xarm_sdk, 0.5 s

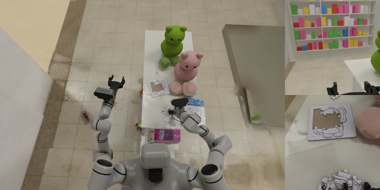R 403 -132 16, 47 15 -87, 25 -97 -4, 37. L 527 234 211, 96 -12 -26, -13 -99 -2, 62. Camera 23 60 1119, 40 2 -92, 4 -100 0
right.set_servo_cartesian([403.1, -131.8, 16.3, -177.5, -29.3, 13.2])
right.set_gripper_position(511)
left.set_servo_cartesian([527.3, 234.3, 210.5, -176.1, -75.2, -11.4])
left.set_gripper_position(850)

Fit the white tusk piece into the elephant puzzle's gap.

right.set_servo_cartesian([402.6, -131.9, 14.0, -177.5, -29.2, 12.7])
right.set_gripper_position(391)
